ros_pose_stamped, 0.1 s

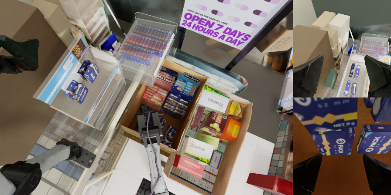R 259 -24 41, -10 -5 -99, 0 -100 5, 87. L 256 315 875, 94 33 -8, 34 -94 0, 87. Camera 159 -87 1228, 27 13 -95, 43 -90 0
right_pose: {position: {x: 0.2589, y: -0.0239, z: 0.0414}, orientation: {x: 0.999, y: -0.003, z: -0.049, w: 0.023}}
right_gripper: {position: 0.0867}
left_pose: {position: {x: 0.2557, y: 0.3147, z: 0.8751}, orientation: {x: -0.724, y: -0.126, z: -0.668, w: 0.115}}
left_gripper: {position: 0.0870}

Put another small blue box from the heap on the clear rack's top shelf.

right_pose: {position: {x: 0.2762, y: -0.0105, z: 0.0394}, orientation: {x: 1.000, y: -0.003, z: -0.022, w: 0.004}}
right_gripper: {position: 0.0870}
left_pose: {position: {x: 0.2555, y: 0.3146, z: 0.8752}, orientation: {x: -0.724, y: -0.125, z: -0.669, w: 0.115}}
